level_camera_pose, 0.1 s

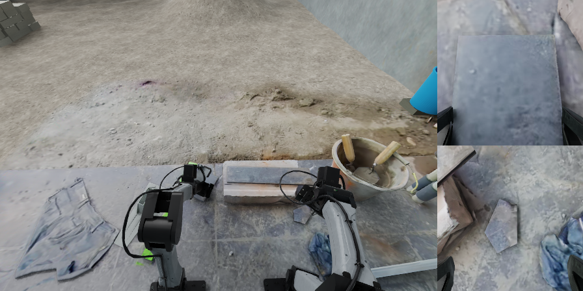R 361 708 302, 28 92 29, 73 0 -69, 98. L -92 849 474, 27 81 52, 89 -1 -45, 90. Camera 868, -1 75 66, 100 2 0
R590677326528592529573500431098 L477712368527581552589499455090

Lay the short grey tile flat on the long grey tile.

R590677326528592529572500431098 L477702369528578556590500456049
